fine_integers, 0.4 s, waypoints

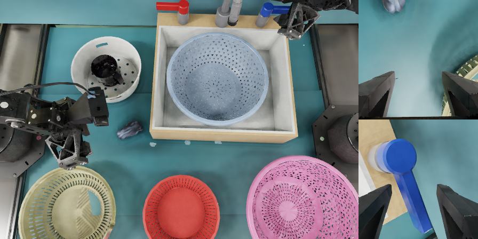R 329 -268 139, 53 25 -81, 83 -36 43, 45. L -20 222 96, -8 -22 -97, -94 -31 14, 47. Camera -129 3 677, 28 0 -96, 0 -100 0
32934,-26845,13911,23228,17103,9144,4452,-2020,22186,9559,23758,-16877,963,4665

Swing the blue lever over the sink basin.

30402,-26155,13871,25611,14971,9192,4492,-5816,27311,10808,21738,-17537,-3342,4574
